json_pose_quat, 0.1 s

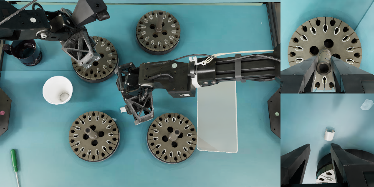R 37 36 55, 0 24 -97, -92 -37 -10, 26. L 178 132 112, 23 -34 -91, -84 -54 -1, 16. Camera -157 6 797, 28 -1 -96, 0 -100 1
{"right": {"position": [0.037, 0.036, 0.055], "rotation": [0.102, -0.825, 0.552, 0.065], "gripper": 0.026}, "left": {"position": [0.178, 0.132, 0.112], "rotation": [0.099, 0.858, -0.468, 0.187], "gripper": 0.016}}

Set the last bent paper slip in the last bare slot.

{"right": {"position": [0.032, 0.036, 0.051], "rotation": [0.060, -0.785, 0.614, 0.061]}, "left": {"rotation": [0.099, 0.858, -0.468, 0.186], "gripper": 0.000}}
